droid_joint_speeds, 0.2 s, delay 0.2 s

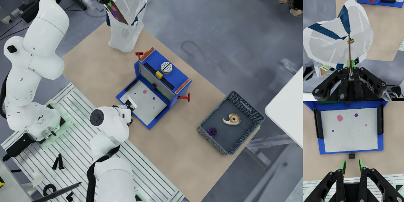R joints 54 1 1 -135 -29 143 79, 349 15 64, 37 -1 -93, -2 -100 0, 44. L joints -27 35 54 -61 -30 90 101, 709 465 286, 10 -1 -99, -99 -10 -10, 6. Camera 255 -259 1183, 21 20 -96, 68 -73 0

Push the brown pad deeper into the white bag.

[-0.01, 0.00, 0.01, 0.00, 0.00, 0.00, 0.00, 0.44, 0.39, 0.25, -0.02, 0.88, -0.24, -0.49, -0.76, 1.00]
